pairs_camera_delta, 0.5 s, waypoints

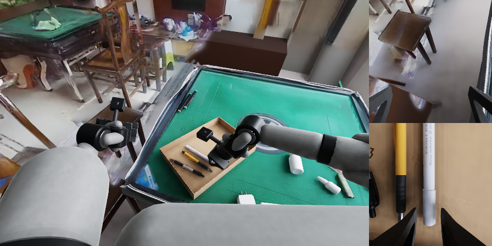R 108 140 674, -27 50 82, 62 -56 54, 27. L -239 20 686, -12 -7 99, 98 14 13, 89. Base. Camera 605, -1 -70 -72

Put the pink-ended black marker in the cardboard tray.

R: position x=-3 y=-12 z=-22 rotation rx=-0.5 ry=-0.8 rz=+0.1 grip=+1 | L: position x=+0 y=+0 z=+0 | base forward=+0 left=+0 turn_left=+0.0
